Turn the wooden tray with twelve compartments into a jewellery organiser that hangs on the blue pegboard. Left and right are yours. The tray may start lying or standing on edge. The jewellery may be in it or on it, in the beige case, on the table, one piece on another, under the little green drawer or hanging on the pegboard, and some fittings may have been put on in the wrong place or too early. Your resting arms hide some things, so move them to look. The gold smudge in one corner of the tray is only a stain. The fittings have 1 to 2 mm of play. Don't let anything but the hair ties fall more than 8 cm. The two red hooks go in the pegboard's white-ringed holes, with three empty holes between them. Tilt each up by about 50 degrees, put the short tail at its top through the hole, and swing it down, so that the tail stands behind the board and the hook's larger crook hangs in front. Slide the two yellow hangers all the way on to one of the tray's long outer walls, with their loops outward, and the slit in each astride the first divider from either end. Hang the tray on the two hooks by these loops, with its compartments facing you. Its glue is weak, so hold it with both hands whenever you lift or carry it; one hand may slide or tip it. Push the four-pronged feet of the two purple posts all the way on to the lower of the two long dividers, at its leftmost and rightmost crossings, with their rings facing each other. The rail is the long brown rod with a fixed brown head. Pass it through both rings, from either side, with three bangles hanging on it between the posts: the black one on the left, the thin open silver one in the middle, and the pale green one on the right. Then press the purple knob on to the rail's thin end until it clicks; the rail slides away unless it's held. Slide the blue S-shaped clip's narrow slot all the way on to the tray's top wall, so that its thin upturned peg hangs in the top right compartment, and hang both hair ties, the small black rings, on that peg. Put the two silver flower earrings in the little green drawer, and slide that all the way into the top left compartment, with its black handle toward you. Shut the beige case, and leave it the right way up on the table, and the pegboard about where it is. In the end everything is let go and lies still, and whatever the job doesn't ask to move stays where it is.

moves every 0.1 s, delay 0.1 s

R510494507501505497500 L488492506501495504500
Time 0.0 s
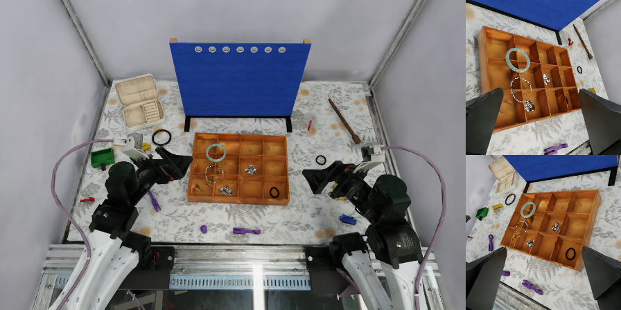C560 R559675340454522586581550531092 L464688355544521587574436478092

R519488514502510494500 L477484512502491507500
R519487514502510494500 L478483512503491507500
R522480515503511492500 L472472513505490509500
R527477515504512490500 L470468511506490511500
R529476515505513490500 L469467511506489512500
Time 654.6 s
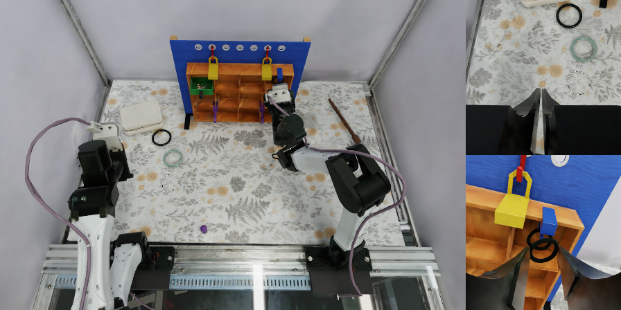C560 R540679418495474596597474498035 L423690353487557581599501515004

R499502510
R499503510
R500504510
R500505510
R500507510
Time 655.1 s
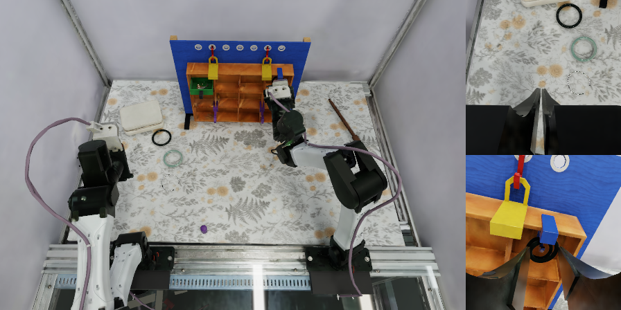C560 R540678421495473596597475497035 L423690353487557581599501515004

R499507509
R498507509
R499506509
R499506508
R500506506
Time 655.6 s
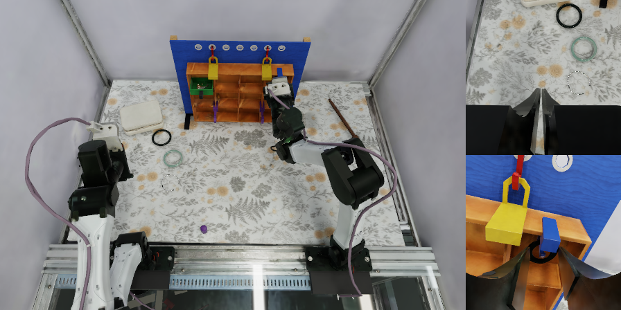C560 R540679424495473596597475498035 L423690353487557581599501515004

R499506503
R499506502
R499506502
R499505502
R499506502
R499505501
R500505501
R500505501
R499505501
R499505501
R500505501
R500505501
R500505501
R500505501
R499505501
R500505501
R500504501
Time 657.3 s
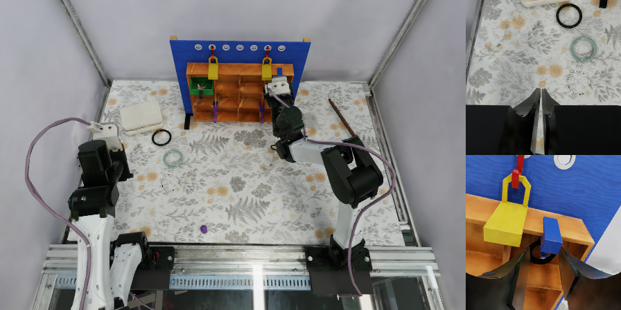C560 R540679425495474596597475498035 L423690353487557581599501515004

R500502501
R500502501
R500502501
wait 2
R500501500500500500514
R500501500501500500508
R500501500501500500506
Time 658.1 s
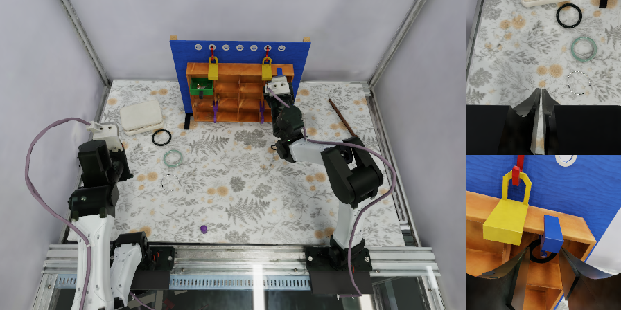C560 R540680425495475597597474499045 L423690353487557581599501515004

hold
R500498499
R500497499
R501496499
R501499490
R502502481
R501502466501500500515
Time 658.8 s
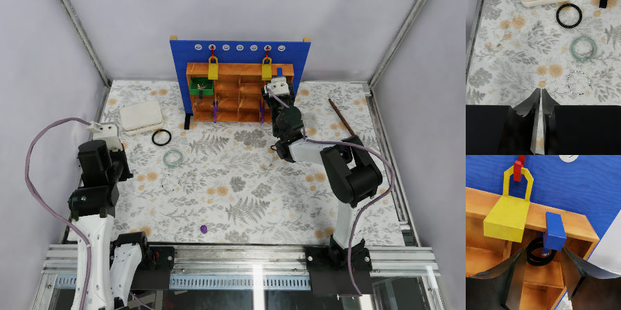C560 R540682425494475597597474499042 L423690353487557581599501515004

R502500454501500500515
R500487454503500501511
R500463446506502501500
R503452441505504499500
R512457446499506492500
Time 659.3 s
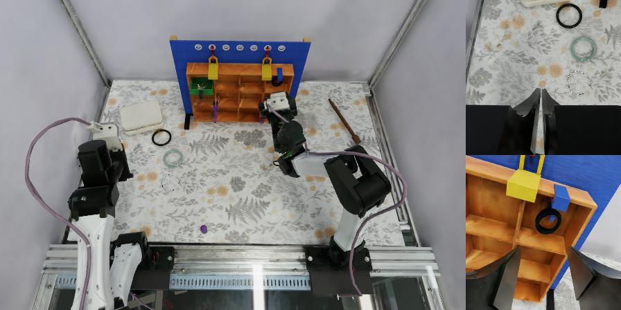C560 R539682409491477597596472502057 L423690353487557581599501515004

R520466457492507485500
R531489482485509479500
R534512500479509474500
R536524516475508472500
R538525522474507473500
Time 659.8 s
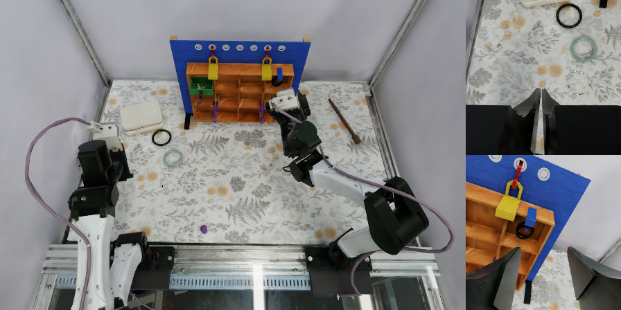C560 R547670402496487599591458498057 L423690353487557581599501515004

R538520520475504477500
R537519518476502480500
R527519512480500484500
R528522510479499486500
R529526510478499488500
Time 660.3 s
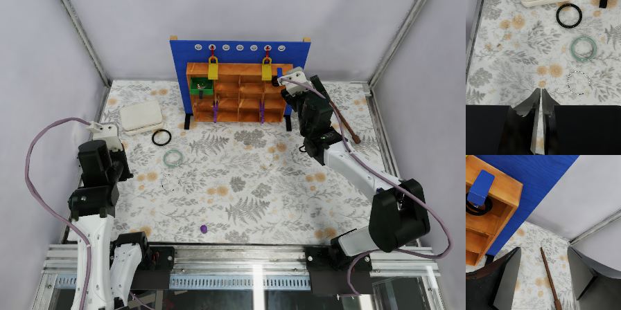C560 R563673410502511599581441505057 L423690353487557581599501515004

R529524510479499489500
R535522509479500491500
R535523506479499493500
R534522505480499494500
R536523501479499496500
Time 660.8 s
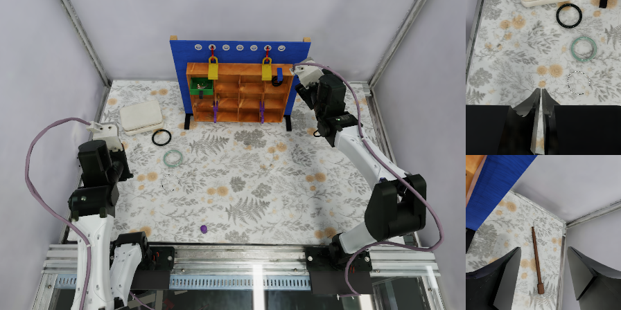C560 R577678416506533594577438516057 L423690353487557581599501515004

R536524498478499497500
R535523496479499498500
R537523492479499500500
R536525489478499502500
R534525487479499503500
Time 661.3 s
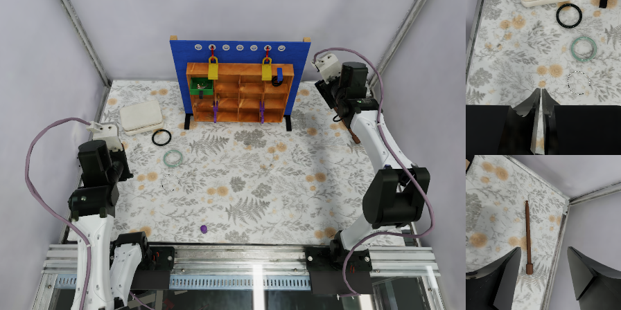C560 R594684417509553584578444527057 L423690353487557581599501515004

R533525484479499505500
R532527480479499506500
R528525480481498506500
R528527478481499508500
R526528476481499510500
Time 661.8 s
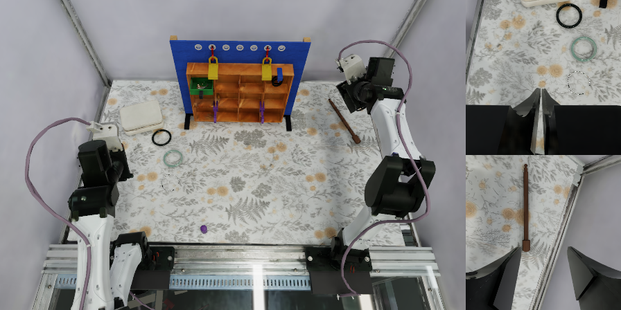C560 R610691412507570571584457534057 L423690353487557581599501515004

R522526477483499510500
R521528476484500512500
R518531475484500513500
R515528478486500513500
R513534480487500513500
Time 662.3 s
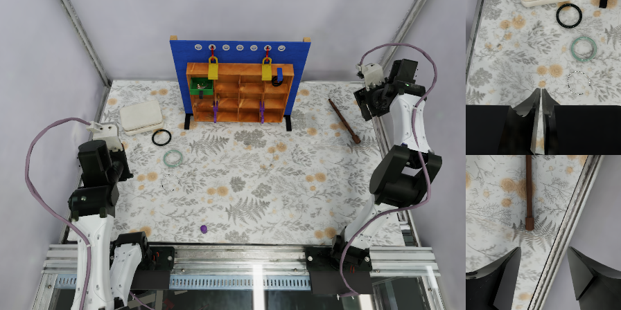C560 R622701406500582557591476534057 L423690353487557581599501515004

R509538482488500513500
R507541484489500514500
R502545488491499512500
R498545491493499510500
R493542494495498508500
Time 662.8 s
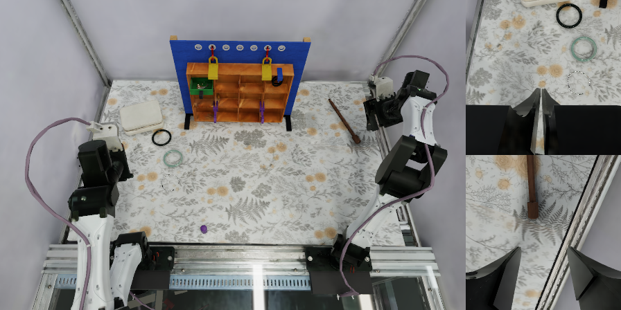C560 R628715401491587548595493531057 L423690353487557581599501515004

R493537497496498506500
R494526499498498504500
R493522500499498503500
R492520499499498503500
R492520498499499503500
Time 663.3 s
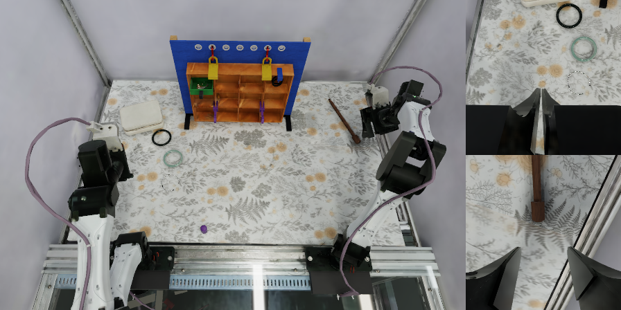C560 R627723401487588546595497532057 L423690353487557581599501515004

R491520498499499503500
R491520497498499503500
R491518498498499502500
R491518498498499502500
R491519496498499502500
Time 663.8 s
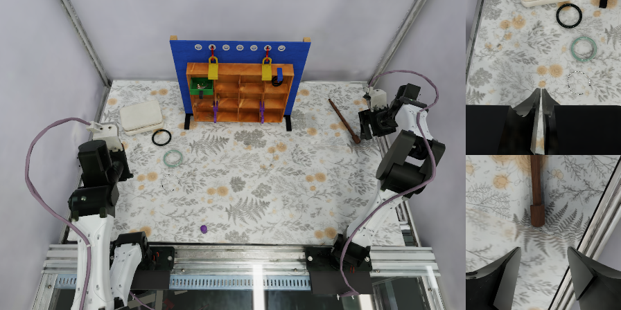C560 R627727402487588546595498531057 L423690353487557581599501515004

R491516495498499502500
R491513496498499502500
R492510496498498502500
R492509496498498502500
R491510495498498502500
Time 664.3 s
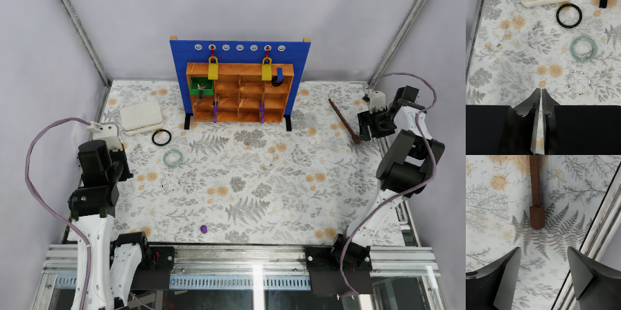C560 R627729402487588546595498531057 L423690353487557581599501515004

R491509495498498502500
R491509495498498502500
R491509495498498502500
R491509495497498502500
R491509495497498502500
R491509495497498502500
R491509495497498502500
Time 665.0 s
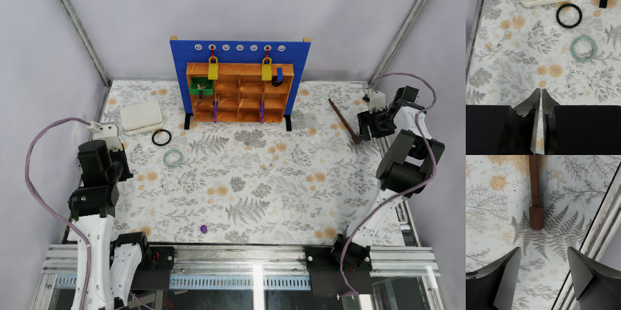C560 R627729402487588547595498531057 L423690353487557581599501515004

R491508495498498502500
R491507495498498502500
R492506495498498502500
R493504498
R493503498
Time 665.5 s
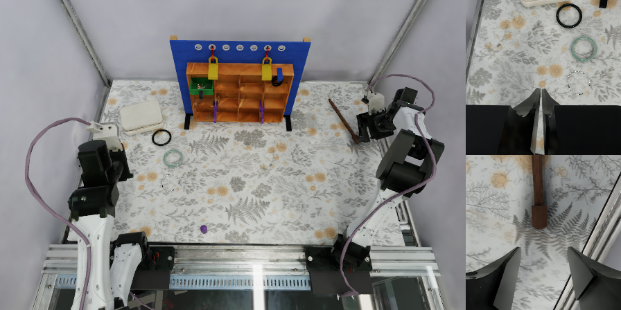C560 R627731401486588546595499531057 L423690353487557581599501515004

R494503498
R494503498
R494503498
R494503498
R494503498
R494503498
R495503497
R497503497
R498503497
R499502497
